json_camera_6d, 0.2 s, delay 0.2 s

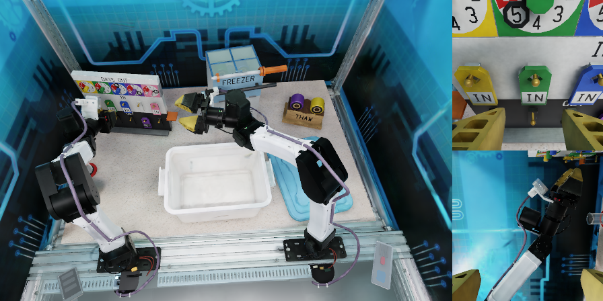R -141 -118 834, -99 -14 9, 0 53 85, 73. L -448 -141 997, 10 -60 79, 99 9 -5, 43. Camera 945, 0 -53 -85
{"right": {"position": [-0.141, -0.118, 0.834], "rotation": [0.162, -0.836, 0.524, 0.000, 0.531, 0.847], "gripper": 0.073}, "left": {"position": [-0.448, -0.141, 0.997], "rotation": [0.039, -0.791, -0.610, 0.995, 0.089, -0.053], "gripper": 0.043}}

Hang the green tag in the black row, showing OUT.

{"right": {"position": [-0.141, -0.118, 0.834], "rotation": [0.162, -0.836, 0.524, 0.000, 0.531, 0.847], "gripper": 0.074}, "left": {"position": [-0.446, -0.149, 1.003], "rotation": [0.035, -0.788, -0.615, 0.996, 0.076, -0.041], "gripper": 0.044}}
